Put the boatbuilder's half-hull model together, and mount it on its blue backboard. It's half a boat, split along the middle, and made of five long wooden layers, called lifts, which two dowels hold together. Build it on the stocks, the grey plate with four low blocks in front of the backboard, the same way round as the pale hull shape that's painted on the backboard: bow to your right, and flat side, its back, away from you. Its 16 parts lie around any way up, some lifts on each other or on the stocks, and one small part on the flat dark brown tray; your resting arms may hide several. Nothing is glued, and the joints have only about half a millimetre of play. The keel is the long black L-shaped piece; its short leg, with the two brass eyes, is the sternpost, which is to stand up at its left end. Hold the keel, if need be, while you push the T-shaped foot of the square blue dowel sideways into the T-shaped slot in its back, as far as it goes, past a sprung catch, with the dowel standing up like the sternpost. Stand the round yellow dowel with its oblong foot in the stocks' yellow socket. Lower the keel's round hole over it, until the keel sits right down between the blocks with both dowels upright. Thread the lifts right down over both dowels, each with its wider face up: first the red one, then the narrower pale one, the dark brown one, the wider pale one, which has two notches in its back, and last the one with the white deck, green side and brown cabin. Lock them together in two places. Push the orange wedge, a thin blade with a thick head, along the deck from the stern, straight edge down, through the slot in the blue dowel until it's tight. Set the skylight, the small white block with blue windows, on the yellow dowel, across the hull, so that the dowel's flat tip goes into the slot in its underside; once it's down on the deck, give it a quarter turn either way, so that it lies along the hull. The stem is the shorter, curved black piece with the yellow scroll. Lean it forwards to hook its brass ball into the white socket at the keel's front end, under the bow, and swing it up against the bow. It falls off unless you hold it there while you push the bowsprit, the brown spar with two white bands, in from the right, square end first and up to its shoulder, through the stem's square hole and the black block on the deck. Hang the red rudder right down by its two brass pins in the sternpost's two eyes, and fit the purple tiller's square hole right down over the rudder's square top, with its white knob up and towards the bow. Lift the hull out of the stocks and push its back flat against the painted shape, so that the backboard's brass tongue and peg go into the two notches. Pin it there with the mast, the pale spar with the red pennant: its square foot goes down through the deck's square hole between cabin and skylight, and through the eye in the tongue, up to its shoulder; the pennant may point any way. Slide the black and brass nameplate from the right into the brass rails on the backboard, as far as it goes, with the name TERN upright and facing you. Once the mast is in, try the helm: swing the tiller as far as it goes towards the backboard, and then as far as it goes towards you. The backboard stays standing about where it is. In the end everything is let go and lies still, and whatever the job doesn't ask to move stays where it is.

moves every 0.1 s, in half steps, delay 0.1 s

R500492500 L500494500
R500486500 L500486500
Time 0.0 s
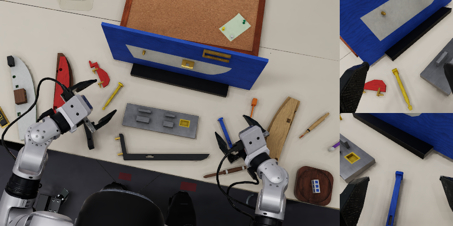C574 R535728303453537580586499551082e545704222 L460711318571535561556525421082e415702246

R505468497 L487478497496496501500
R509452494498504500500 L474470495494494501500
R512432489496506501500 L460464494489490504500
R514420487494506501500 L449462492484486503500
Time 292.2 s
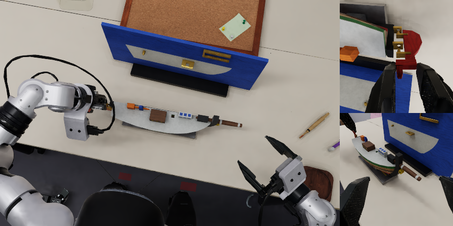C574 R542700283437520575577501564081e561657221 L456714315524594523404520519021e414669275

L502510500
L502508500
L502508502
L502508502
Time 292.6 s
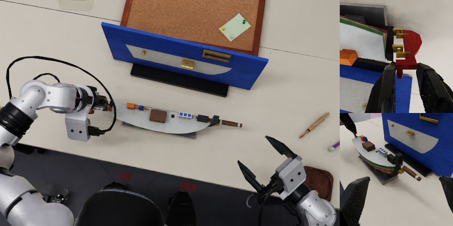C574 R542700283437520575577501564081e561657221 L457715315524594523404520519021e415670275

L502508502
L502508502
L502510500
L502510500
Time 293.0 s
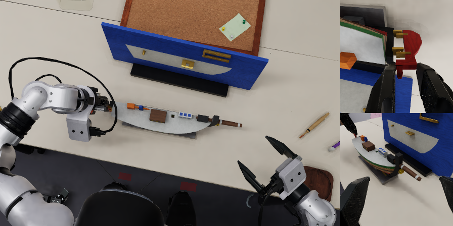C574 R542700283437520575577501564081e561657221 L457717315524594523404520519021e415670275

L502506500
L502504500
L500500500
hold
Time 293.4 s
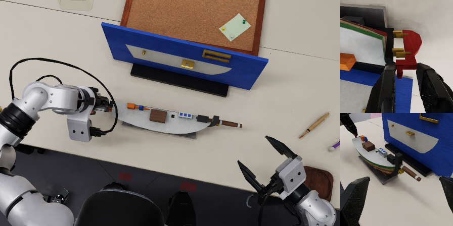C574 R542700283437520575577501564081e561657221 L457717315524594524404520519021e415671275

hold
hold
L500500500500500500514
L500500500500500500513
L500500500500500500511
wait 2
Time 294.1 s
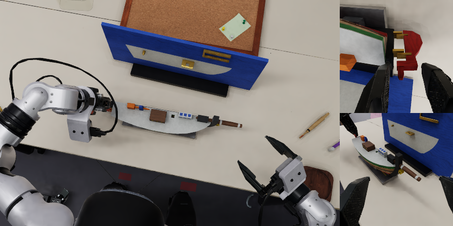C574 R542700283437520575577501564081e561657221 L457717315524594524404520519033e415670275

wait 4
L498494498
L497488497
L494478493
L494468489
L494468489
L496468489
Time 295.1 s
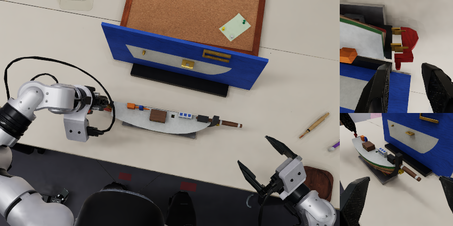C574 R542700283437520575577501564081e561657221 L456713314523594524404519518033e414668275

L498480490
L499490494
L501498496
hold
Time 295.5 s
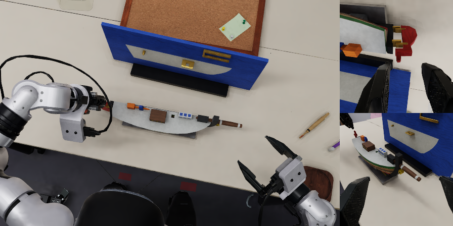C574 R542700283437520575577501564081e561657221 L455711313524594524404519519033e413667274

hold
hold
hold
hold
hold
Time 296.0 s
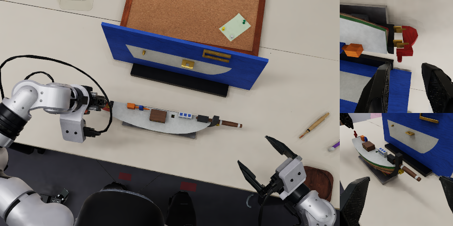C574 R542700283437520575577501564081e561657221 L455710313524594524404520519033e413666274

hold
R514512509498510500460 L497500497494492493540
R528526517497520503460 L496498493487486486540
R549542528493532504461 L496496491479476478534
R562550534488538503481 L496494491476470472514
